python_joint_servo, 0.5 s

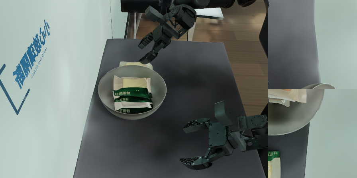R joints 6 -39 14 -127 -67 52 -46, 420 -208 195, 66 6 -75, 10 -99 1, 95. L joints 57 11 4 -143 7 26 -2, 267 232 198, 80 -11 -59, -14 -99 -1, 105. Camera 383 639 875, 5 -69 -73, -100 -8 1
right.servo_j([0.099, -0.674, 0.249, -2.219, -1.172, 0.901, -0.806])
right.gripper.move(0.095)
left.servo_j([1.000, 0.187, 0.070, -2.491, 0.118, 0.460, -0.030])
left.gripper.move(0.105)

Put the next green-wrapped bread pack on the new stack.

right.servo_j([0.002, -0.406, 0.489, -2.252, -1.123, 0.975, -1.083])
